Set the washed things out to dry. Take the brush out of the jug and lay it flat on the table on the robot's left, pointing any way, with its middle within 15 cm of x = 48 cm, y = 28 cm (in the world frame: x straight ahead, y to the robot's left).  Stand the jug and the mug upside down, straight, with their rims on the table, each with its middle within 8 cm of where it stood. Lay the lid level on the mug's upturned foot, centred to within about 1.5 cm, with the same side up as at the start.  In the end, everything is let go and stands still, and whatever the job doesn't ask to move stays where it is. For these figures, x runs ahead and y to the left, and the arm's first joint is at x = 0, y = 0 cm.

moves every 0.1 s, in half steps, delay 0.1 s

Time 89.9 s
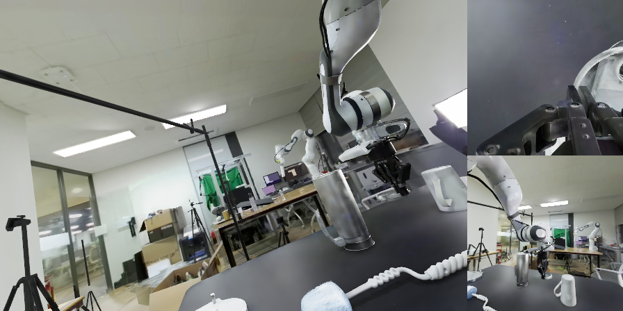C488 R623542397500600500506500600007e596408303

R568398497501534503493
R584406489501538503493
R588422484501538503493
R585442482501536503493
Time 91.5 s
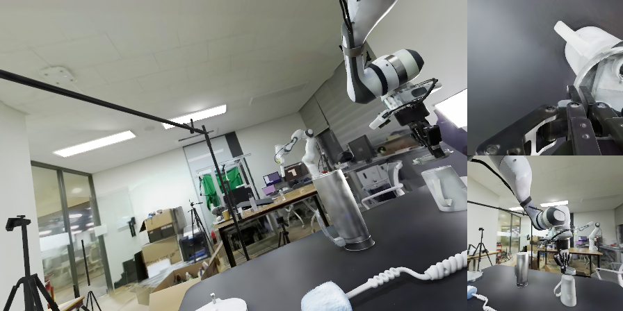C488 R655525387501600498549501587007e603402298

R500532522505502504493
R501532524505502504493
R501534524507502503493
R503534525507500503493
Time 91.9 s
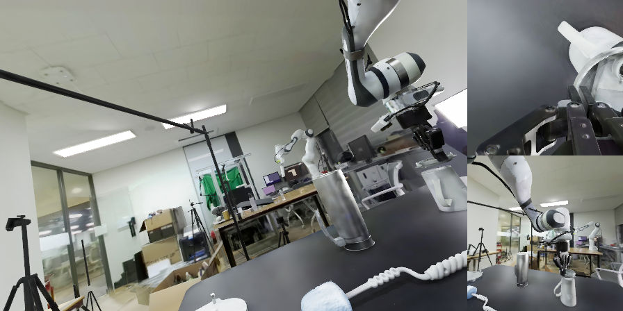C488 R655528387501600497549502587007e603403299

R503530525506500502493
R502524522505500504493
R502520522505500504493
R504516523507500505493
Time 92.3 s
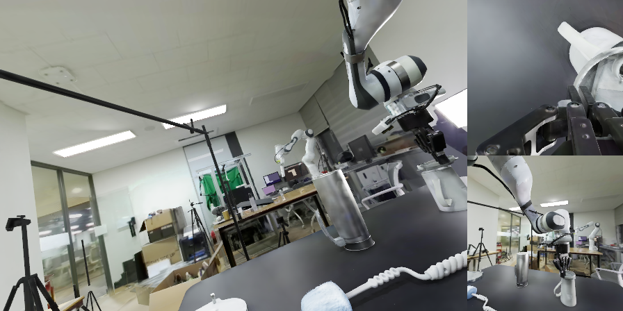C488 R655530387501600497550502587007e603404300

R503516525507500505493
R503516525507500503493
R504514521
R504510517
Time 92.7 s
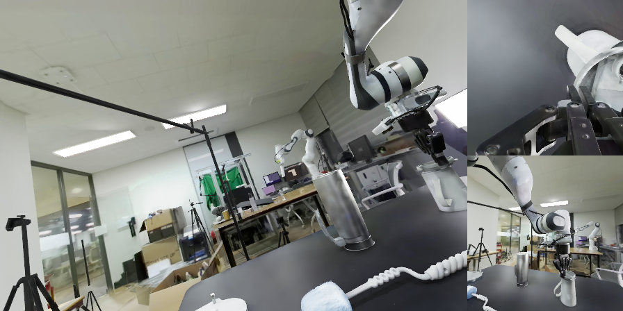C488 R655531388500600499551501586007e604405301

R504506512
R501500507
hold
hold
